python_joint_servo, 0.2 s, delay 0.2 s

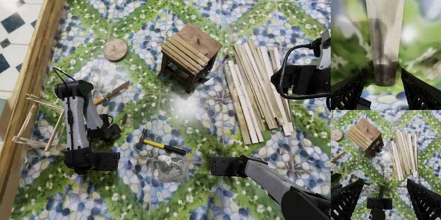R joints -13 77 99 -85 -6 -13, 272 -352 608, 45 1 -89, 2 -100 0, 94. L joints 12 172 32 54 -3 -29, 139 341 14, 4 5 -100, 65 -76 -1, 73. Camera 81 -17 1005, 22 3 -97, 4 -100 -2
right.servo_j([-0.231, 1.352, 1.729, -1.488, -0.110, -0.228])
right.gripper.move(0.094)
left.servo_j([0.202, 3.010, 0.552, 0.946, -0.056, -0.505])
left.gripper.move(0.073)

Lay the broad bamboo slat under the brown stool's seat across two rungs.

left.servo_j([0.205, 3.013, 0.552, 0.948, -0.054, -0.500])
left.gripper.move(0.068)
